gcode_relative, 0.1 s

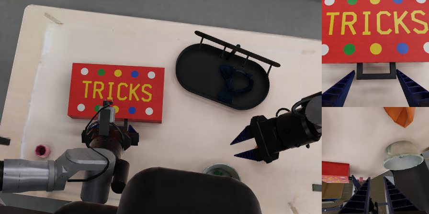R 253 -183 116, -25 58 -78, -91 -42 -1, 31. L 278 169 47, 57 5 -82, 8 -100 0, 91. Camera 137 10 1222, 18 2 -98, 14 -99 0

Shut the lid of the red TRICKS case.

T1 G91 G1 X0.0 Y0.0 Z0.0 A0.0 B0.0 C0.0 S30.2
T2 G91 G1 X0.9 Y0.5 Z20.7 A0.0 B-0.1 C0.0 S92.1
